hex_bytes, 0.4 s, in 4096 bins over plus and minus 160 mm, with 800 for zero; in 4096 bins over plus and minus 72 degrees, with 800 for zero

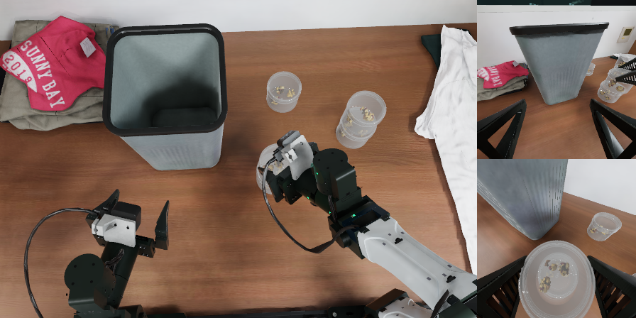R 81 789 303, -55 52 65, 77 1 64, 83. L -183 729 198, 21 20 96, 98 3 -22, 95. Camera 922, 0 93 36, 100 0 0

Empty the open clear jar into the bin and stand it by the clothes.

9F669853783A83A8228EC95EB0572859A7C18BF000
